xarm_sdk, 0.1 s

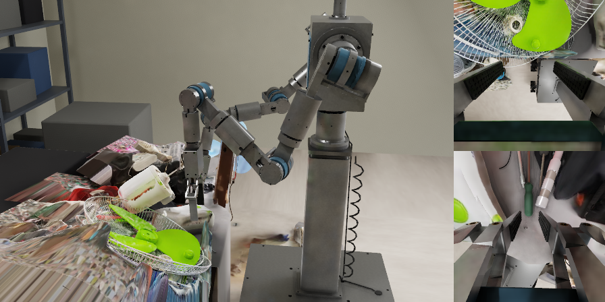R 515 -71 53, 17 20 -96, 39 -91 -13, 35. L 403 392 258, -5 0 -100, 0 -100 0, 92. Camera 131 1705 948, 13 -93 -34, -99 -14 0
right.set_servo_cartesian([515.0, -70.8, 53.4, -172.6, -13.7, 21.2])
right.set_gripper_position(315)
left.set_servo_cartesian([403.2, 392.3, 258.3, 179.8, 2.7, 0.3])
left.set_gripper_position(841)

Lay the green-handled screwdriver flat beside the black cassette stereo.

right.set_servo_cartesian([515.3, -68.9, 51.3, -172.3, -13.2, 21.6])
right.set_gripper_position(305)
left.set_servo_cartesian([401.7, 394.4, 257.5, 179.9, 2.7, 0.3])
